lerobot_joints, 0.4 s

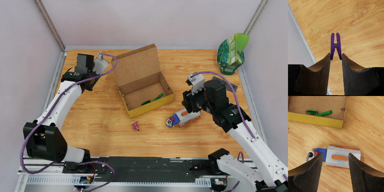R joints 26 51 52 -36 -5 -4, 246 -168 213, 68 44 -58, 55 -84 1, 49. L joints -9 81 70 -41 -12 30, 358 303 181, 62 11 -78, -41 -80 -44, 20. Camera -162 10 956, 50 2 -87, 1 -100 -1
{"right_j1.pos": 26.2, "right_j2.pos": 51.4, "right_j3.pos": 52.2, "right_j4.pos": -35.8, "right_j5.pos": -5.2, "right_j6.pos": -4.0, "right_grip.pos": 56, "left_j1.pos": -9.4, "left_j2.pos": 81.4, "left_j3.pos": 70.1, "left_j4.pos": -40.9, "left_j5.pos": -12.2, "left_j6.pos": 29.8, "left_grip.pos": 22}

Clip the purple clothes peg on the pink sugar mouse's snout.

{"right_j1.pos": 25.5, "right_j2.pos": 51.9, "right_j3.pos": 53.9, "right_j4.pos": -37.0, "right_j5.pos": -7.8, "right_j6.pos": -5.4, "right_grip.pos": 56, "left_j1.pos": -21.2, "left_j2.pos": 81.6, "left_j3.pos": 74.3, "left_j4.pos": -55.0, "left_j5.pos": -16.9, "left_j6.pos": 40.0, "left_grip.pos": 21}
